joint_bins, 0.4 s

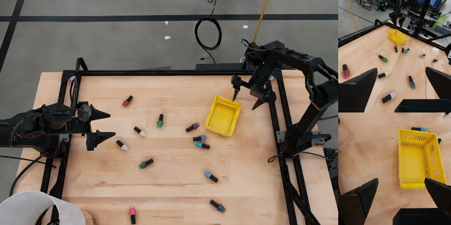R joints -65 101 64 -71 -30 -142, 177 -286 87, -47 34 -81, 36 92 18, 80. L joints 8 27 25 -23 -5 -20, 42 217 193, 20 -88 -44, -90 -34 28, 80. Camera -294 1 1034, 41 1 -91, 0 -100 -1

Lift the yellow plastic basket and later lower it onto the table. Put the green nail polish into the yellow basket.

128 128 128 128 128 128 255 132 206 189 96 123 87 255
